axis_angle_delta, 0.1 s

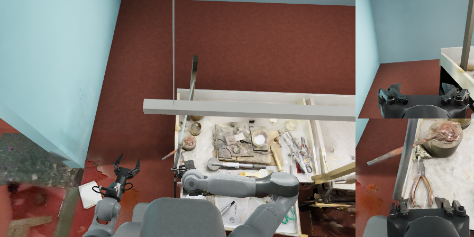R 389 -67 13, 39 11 -91, 24 -97 -1, 58. L 417 210 142, 95 -16 -28, -17 -98 -1, 89. Camera 41 -25 1294, 46 0 -89, 3 -100 1

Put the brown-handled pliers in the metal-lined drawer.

right position: 0.0 0.0 0.0; rotation: 0.49 -0.86 0.15 0.1; gripper: 5.5
